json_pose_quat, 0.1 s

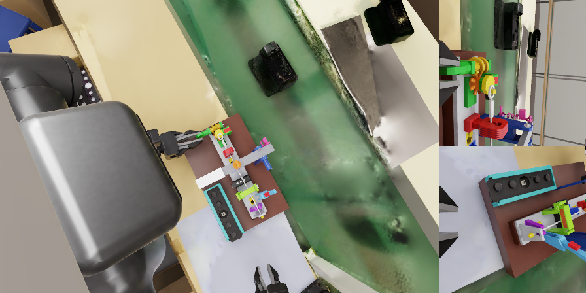R 199 -328 149, 20 55 -81, 94 -34 0, 25. L 214 134 94, 96 -16 -22, -15 -99 7, 17. Camera 192 -67 973, 8 16 -98, 88 -48 0
{"right": {"position": [0.199, -0.328, 0.149], "rotation": [0.177, -0.779, -0.546, -0.252], "gripper": 0.025}, "left": {"position": [0.214, 0.134, 0.094], "rotation": [0.076, 0.780, -0.036, 0.620], "gripper": 0.017}}

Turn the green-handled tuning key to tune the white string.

{"right": {"position": [0.199, -0.328, 0.150], "gripper": 0.024}, "left": {"position": [0.216, 0.137, 0.094], "rotation": [-0.048, 0.756, -0.189, 0.625], "gripper": 0.015}}
